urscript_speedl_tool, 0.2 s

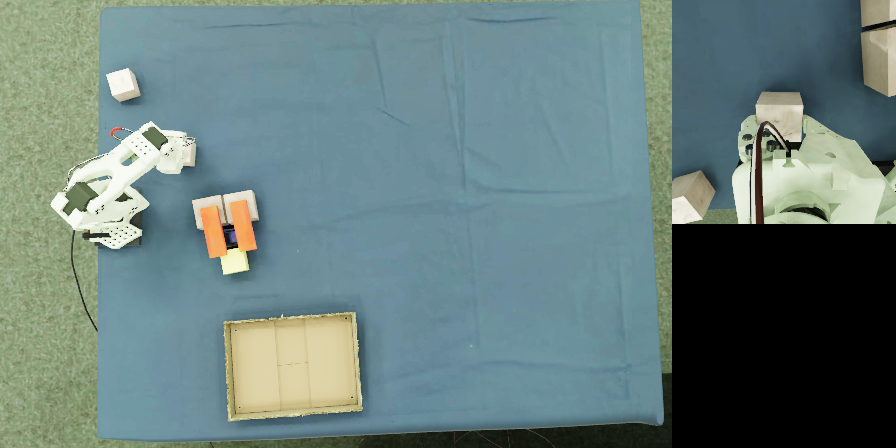R -248 1083 208, 0 100 1, -4 1 -100, 40. Camera 1113, 2 100 8, 100 -2 0

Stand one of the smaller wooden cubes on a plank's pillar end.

speedl(in_tool([0.005, 0.005, -0.038, -0.05, -0.04, 0.00]), a=5)
rq_move(255)
